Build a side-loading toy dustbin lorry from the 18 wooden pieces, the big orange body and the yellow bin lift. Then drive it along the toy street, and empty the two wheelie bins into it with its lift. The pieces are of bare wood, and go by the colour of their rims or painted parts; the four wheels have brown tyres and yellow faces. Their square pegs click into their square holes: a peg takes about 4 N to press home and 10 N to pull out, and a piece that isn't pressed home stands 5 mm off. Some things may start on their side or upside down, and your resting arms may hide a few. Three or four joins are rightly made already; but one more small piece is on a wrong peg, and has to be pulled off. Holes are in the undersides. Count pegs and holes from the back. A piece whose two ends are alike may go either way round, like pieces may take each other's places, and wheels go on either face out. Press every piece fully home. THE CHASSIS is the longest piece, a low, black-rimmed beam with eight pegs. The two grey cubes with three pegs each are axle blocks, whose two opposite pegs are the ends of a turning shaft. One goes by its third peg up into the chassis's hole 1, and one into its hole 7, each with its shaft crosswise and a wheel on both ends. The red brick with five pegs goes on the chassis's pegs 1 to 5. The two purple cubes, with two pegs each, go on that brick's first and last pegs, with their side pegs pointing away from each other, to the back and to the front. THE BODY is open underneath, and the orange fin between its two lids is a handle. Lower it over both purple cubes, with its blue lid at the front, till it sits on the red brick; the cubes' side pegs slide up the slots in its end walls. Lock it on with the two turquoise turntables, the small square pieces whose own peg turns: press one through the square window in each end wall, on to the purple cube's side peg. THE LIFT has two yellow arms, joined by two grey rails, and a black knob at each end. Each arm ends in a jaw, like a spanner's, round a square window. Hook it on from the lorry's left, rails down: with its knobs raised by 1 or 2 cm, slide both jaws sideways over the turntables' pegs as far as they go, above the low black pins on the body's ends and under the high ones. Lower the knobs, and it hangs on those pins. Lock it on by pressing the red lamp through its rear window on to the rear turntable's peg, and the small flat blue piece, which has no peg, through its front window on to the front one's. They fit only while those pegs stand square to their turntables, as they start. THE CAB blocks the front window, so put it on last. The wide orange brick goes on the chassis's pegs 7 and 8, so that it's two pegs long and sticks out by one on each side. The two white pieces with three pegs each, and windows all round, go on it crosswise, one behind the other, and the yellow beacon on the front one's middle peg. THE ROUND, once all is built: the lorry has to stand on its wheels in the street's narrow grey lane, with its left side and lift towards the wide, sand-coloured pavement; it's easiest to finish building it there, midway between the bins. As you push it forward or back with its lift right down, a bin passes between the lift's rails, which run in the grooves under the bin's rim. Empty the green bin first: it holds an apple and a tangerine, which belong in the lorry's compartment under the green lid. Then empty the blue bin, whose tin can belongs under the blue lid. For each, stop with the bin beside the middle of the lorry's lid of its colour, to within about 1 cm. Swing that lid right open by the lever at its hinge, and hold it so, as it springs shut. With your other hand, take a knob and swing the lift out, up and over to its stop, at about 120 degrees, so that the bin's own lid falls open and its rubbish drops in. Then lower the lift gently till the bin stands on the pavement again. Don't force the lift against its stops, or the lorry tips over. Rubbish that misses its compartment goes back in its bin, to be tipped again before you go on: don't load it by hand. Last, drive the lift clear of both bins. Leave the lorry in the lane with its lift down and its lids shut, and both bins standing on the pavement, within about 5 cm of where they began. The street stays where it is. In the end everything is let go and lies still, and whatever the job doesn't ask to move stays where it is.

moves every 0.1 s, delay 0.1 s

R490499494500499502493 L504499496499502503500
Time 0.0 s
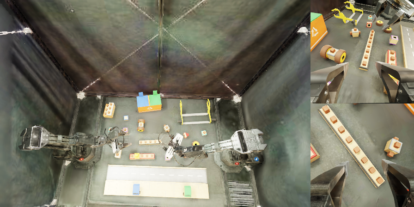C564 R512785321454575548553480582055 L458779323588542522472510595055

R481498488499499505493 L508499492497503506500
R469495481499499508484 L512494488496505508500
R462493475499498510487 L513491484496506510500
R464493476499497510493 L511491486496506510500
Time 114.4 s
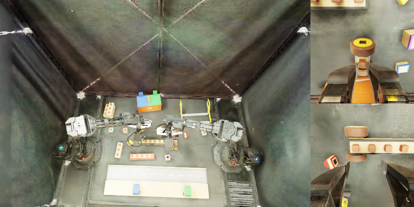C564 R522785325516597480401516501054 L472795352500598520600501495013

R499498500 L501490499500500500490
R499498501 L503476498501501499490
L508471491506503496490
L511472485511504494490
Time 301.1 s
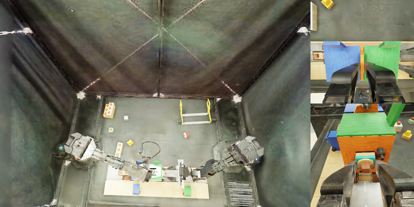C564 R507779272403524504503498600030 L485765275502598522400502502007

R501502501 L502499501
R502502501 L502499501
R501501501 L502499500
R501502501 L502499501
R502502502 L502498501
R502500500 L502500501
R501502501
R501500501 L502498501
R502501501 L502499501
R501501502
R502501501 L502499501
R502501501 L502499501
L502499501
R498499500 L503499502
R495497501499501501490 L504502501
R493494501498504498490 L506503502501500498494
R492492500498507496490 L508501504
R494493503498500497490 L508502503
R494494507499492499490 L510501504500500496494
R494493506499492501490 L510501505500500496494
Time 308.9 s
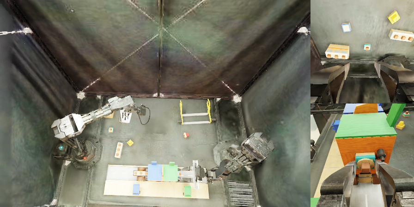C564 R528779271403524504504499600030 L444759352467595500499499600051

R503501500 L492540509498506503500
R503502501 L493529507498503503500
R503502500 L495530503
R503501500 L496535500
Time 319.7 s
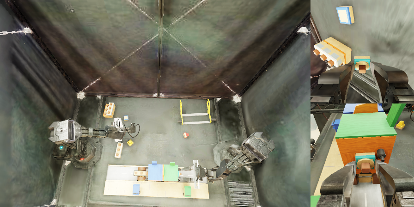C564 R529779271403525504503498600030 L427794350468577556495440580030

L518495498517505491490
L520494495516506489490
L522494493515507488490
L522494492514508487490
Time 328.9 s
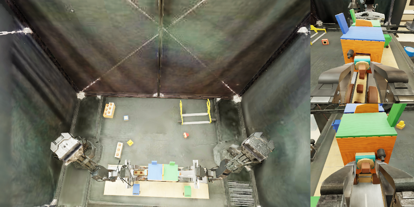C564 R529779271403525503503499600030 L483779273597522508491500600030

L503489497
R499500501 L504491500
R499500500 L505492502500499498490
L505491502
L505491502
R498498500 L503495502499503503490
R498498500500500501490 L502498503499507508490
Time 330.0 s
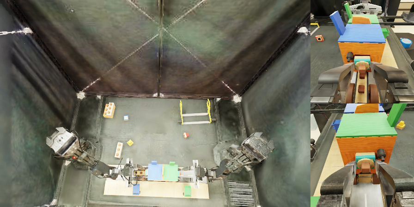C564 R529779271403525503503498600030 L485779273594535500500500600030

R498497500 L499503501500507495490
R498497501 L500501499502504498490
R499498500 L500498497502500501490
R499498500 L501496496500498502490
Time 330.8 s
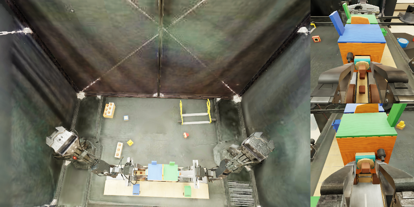C564 R529779271403525503503498600030 L485779273594533498502501600030

R498497500 L501496497
R499498501 L500498497
R498496499 L501497496
R499498500 L501497497
R499498500 L501497497
R498497500 L501497496
R498497499 L501497496
R498497501 L501497496
R499497500 L501497497
R498497500 L501497496
R498497499 L501497496
R498497500 L501497496
R498498501 L501496497
R499497501 L501497496
R499497500 L501496496
R498497499 L501496497
R498498501 L501498497
R498498501 L501497497
R498497500 L501497496
R499498501 L500498496
R499497500 L501497497
R497496500 L504497499
R497496500499501502490 L505499500500500500490
R496496501 L506498502500502497490
R496494501 L506499504500505494490
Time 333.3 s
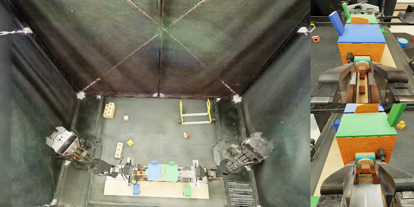C564 R529779271403524503503498600030 L485779273594533497503501600030

R496494502499502502490 L507496503501504499490
R495495501 L508492503501502504490
R494492501499502503490 L509491503501500507490
R494494501 L509492500501494504490
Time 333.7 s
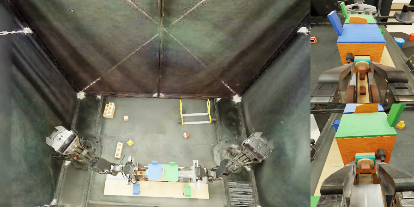C564 R529779271403525504503499600030 L485779273593536493508501600030

R494493501499501503490 L508493499501488500490
R494493502 L507494499500490499490
R494494502 L507495501500497496490
R494494502 L505499505500502494490
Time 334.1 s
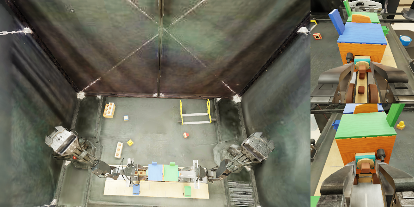C564 R529779271403524503503498600030 L486779272593538501499500600030

R494493502499502502490 L505497505500503494490
R494494502 L505497506501501496490
R494494502 L505498506
R494493502499502502490 L505497506
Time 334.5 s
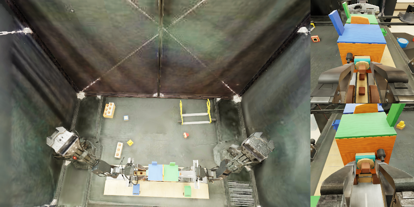C564 R529779271403524504503498600030 L486779272594534498502501600030

R494494502 L504497505
R494494502499502502490 L504497505
R494494502499501502490 L505497505
R493493503499502502490 L505497505
R493493503499502502490 L504497505
R494494502498502502490 L504498505
R500497501500500501490 L500499502500500499490
R505502500502499500490 L495499499500501499490
R505500500502499501516 L496499500500501499517
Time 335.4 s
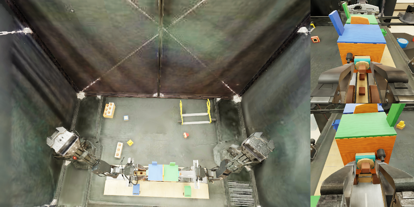C564 R529779271403524504503498600030 L485779272594533497503501600030

R503500500501500501516 L497499500500501500517
R501500500500500500513 L498499499500500500514
R500498501 L498499499
L498498499
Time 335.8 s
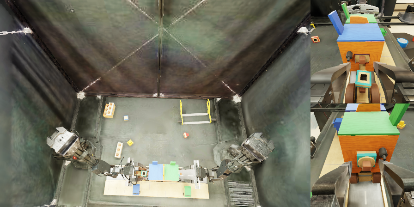C564 R530780271403525503502497600045 L485779273594533498502501600046

R501497502 L498498498
R500496501 L499498499
R500497501 L498499499
R500497501 L498499499
R500497501 L499497498
R500497501 L499498498
R511494501 L488494498
R522491502 L477492500
R528489504500504501500 L471490502498500501500
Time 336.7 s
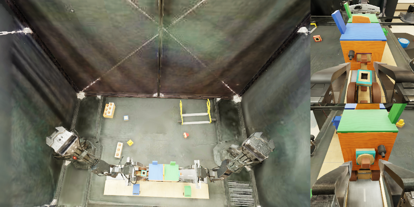C564 R534779271403526503502496600045 L482778274594533499501501600046

R529491510501507499500 L469493509497498504500
R522494518502513496500 L475498520493493508500
R516497523502518494500 L481503528490489510500
R512499526502521493500 L486506532489487511500
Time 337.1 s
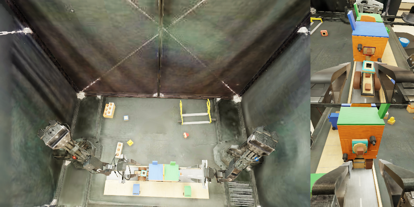C564 R542778275406530516514491599045 L474776279592540503494508599046

R511498525502521493500 L487507535488487512500
R511497525502521493500 L487507534487487512500
R511498526502521493500 L486508534487487512500
R511499526502521493500 L488505532487487511500
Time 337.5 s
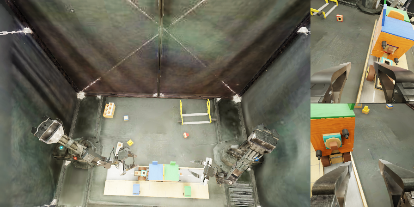C564 R547779285416537539535483592045 L470778292584553511475520595046

R512500526503521492500 L490503531486487510500
R512499527503522492500 L490503530486487510500
R513500527503522492500 L491502530485487510500
R513499527499521492500 L493500529485487509500
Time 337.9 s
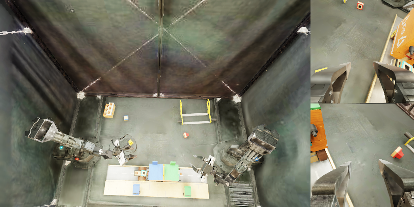C564 R552780294433544560554473580045 L465781305573567516457526586046

R514499529497520492500 L495498529484485507500
R514499530494520491500 L495499530484484507500
R515500530493520491500 L496500530484485508500
R515500529491520492500 L494501532484484508500
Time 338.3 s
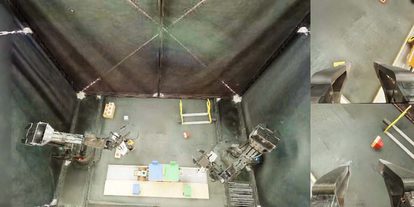C564 R557780305455553571566467567045 L461783317560578517439531573046

R514500529491520492500 L496500531484484507500
R514500529491520492500 L496500532486485508500
R514501530492520492500 L496499533487485508500
R514500530490519493500 L496500533487486508500
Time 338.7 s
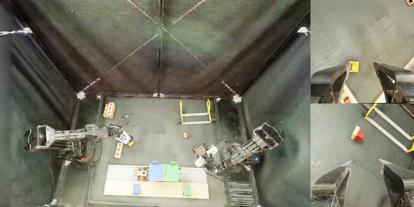C564 R564782316479564574575463554045 L457784329546588512423533554046

R515500532489519494500 L495500534488486508500
R516501534487518497493 L496499534488487507500
R516501535487517500493 L496499533489488507500
R511501525491513501500 L498499524493491505500
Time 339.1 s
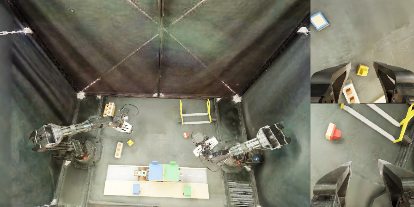C564 R570783328499575566582463543039 L453786340533594505411530535046

R511500526490513502493 L499499525493491505505
R510500529488512503493 L498500527492490506505
R508498526491512504500 L499498524494492504500
R509499527491512505493 L498498525494491504500
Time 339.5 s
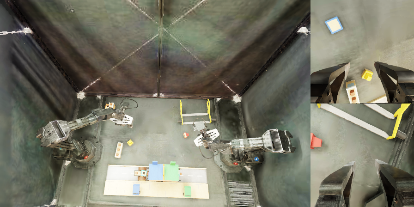C564 R576784338509583555588467535032 L450787348525597499406524522050

R509500529490511505493 L498499526493491505500
R510499531492513505500 L498500524494492505500
R510498532493512507500 L498499525494492505500
R509499534494511510500 L498499525494491505500
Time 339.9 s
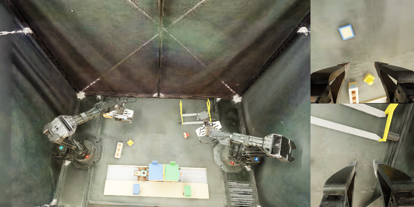C564 R581785347511589544592473530026 L448787355517598491402518511050

R512499537494512511500 L498498526494491504500
R512498539496512512500 L497498527494491505500
R513499539497512513500 L498498527494491505500
R512497540498512513500 L497499525494492505500
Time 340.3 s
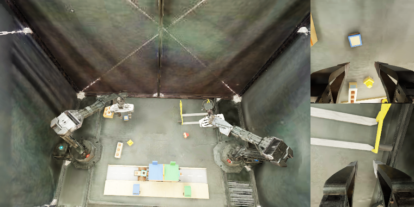C564 R587787358506593536597486520026 L446788363510598483400510498050

R510499537498511512500 L497500524495492504500
R508500532499509510500 L499501520496493504500
R506501527500507509500 L500502517497494503500
R504499523501506507500 L501501514498496502500
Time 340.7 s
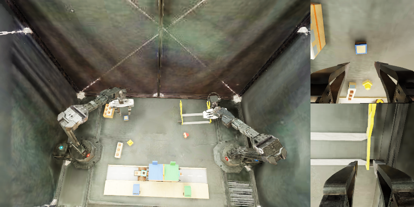C564 R592789368500595532599496511026 L443790369504597476401502489050

R502498517501504505500 L502499511
R500499513502503504500 L504502505
R499501511502502503500 L504504503501499499500
R499502510502502502500 L505506501
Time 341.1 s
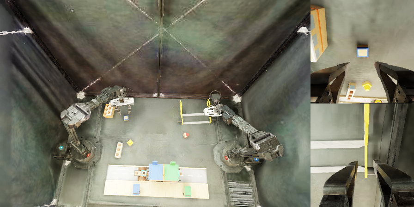C564 R592791371497595531600500508026 L443791371503597474401500487050

R500504508 L505506500
R500504508 L504506498
R501505507 L503507498500499499500
R501505506500502501500 L504507497
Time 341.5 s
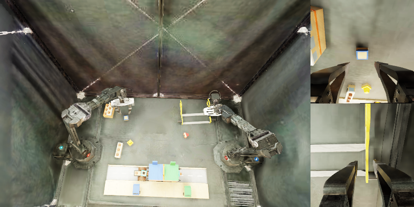C564 R592793373497595532600500508026 L443794371503597474401500486050

R501501505 L504504498
R501498505 L504501499
R500496505 L504499499
R500497504 L503500499
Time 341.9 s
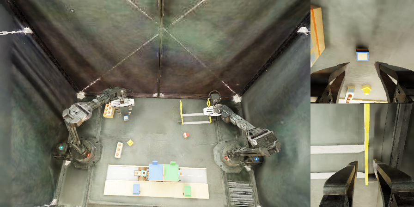C564 R593794373498595531600500508026 L443795371503596474401499486050

R500497504 L504499499
R501498503 L503500499
R501497504 L504500499
R500497504 L505499500
R500497504 L504500499
R500496505 L503499500
R500497504 L504499500
R500497504 L504500499
R500497504 L504499500
R500497504 L503499499
R500497504 L503499500
R500497504 L503500499
R500496504 L503498500
R501497504 L503499499
R500497504 L503498499
R500496504 L503499499
R500497504 L502499499
R500497504 L503499499
R500497504 L503498500
R500496504 L503498499
R500497504 L503498500
R487492507502498502500 L503499500
R475488511502495502500 L503499499
R462484513502491501500 L503499499
